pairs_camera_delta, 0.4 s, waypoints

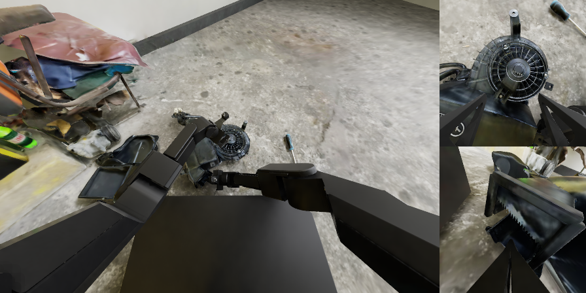R -76 185 713, -90 13 42, 0 -96 28, 0. L 3 -53 674, 39 16 91, 68 62 -39, 91. Base. Camera 751, 0 -50 -87

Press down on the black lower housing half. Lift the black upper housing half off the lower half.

R: position x=+0 y=+0 z=+0 rotation rx=+0.0 ry=+0.1 rz=+0.0 | L: position x=+3 y=+7 z=+3 rotation rx=-0.7 ry=-1.9 rz=+1.1 grip=+1 | base forward=+0 left=+0 turn_left=+0.0
